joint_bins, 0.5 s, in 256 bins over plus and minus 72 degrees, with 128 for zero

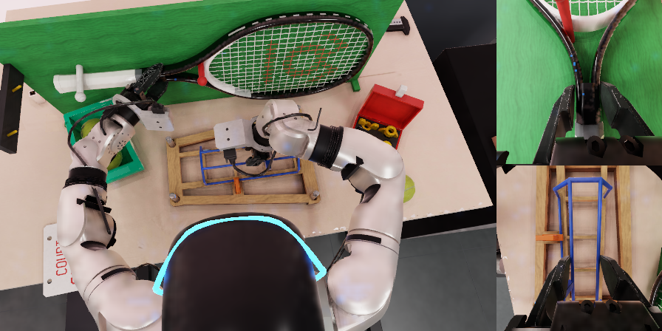R joints -80 -42 63 -4 21 62 62, 288 -30 73, 1 32 -95, 100 3 2, 43. L joints -58 48 -39 46 33 -37 7, 448 128 154, 78 -63 -6, -6 3 -100, 32. Camera 59 -4 692, 31 -4 -95, -11 -99 0

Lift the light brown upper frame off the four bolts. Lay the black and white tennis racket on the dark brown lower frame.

140 100 121 98 134 126 128 0 128 128 128 128 128 128 128 0
